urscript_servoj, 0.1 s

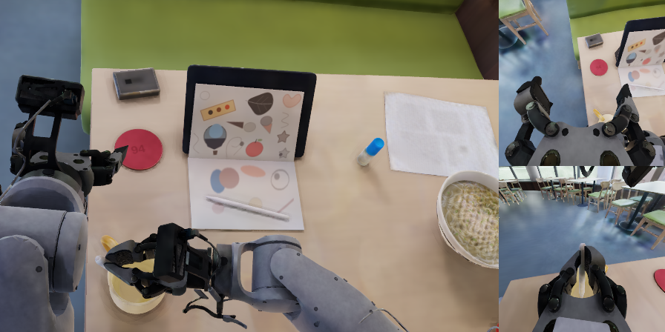R joints -74 -83 44 -83 -84 -36 0, 314 196 138, 18 98 -11, 98 -18 -1, 6. L joints 88 -85 -92 -126 79 -6 -63, 462 238 222, 81 -12 -58, -14 -99 0, 121. Camera 101 190 840, 44 -27 -85, -15 -96 23
servoj([-1.2839, -1.4441, 0.7758, -1.4419, -1.4649, -0.6208, 0.0005]) # right
rq_move(243) # right
servoj([1.5439, -1.4748, -1.6077, -2.1917, 1.3772, -0.0994, -1.1011]) # left
rq_move(0) # left

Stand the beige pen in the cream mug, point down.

servoj([-1.2826, -1.4362, 0.7730, -1.4241, -1.4752, -0.6227, -0.0227]) # right
rq_move(255) # right
